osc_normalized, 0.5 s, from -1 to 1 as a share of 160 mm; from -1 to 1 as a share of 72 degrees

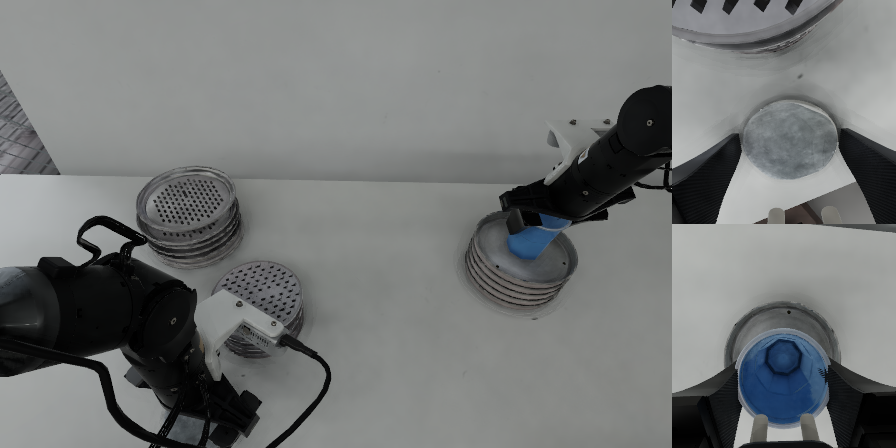R 410 -246 114, 35 5 -94, 12 -99 0, 62. L 195 187 19, 2 0 -100, -50 -87 -1, 91. Camera 23 48 496, 70 -3 -71, -1 -100 3

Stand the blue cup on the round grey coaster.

[0.000, 0.000, 0.000, 0.000, 0.000, 0.000, -0.31, 0.050, 0.170, 0.253, -0.029, -0.059, 0.091, -1.00]
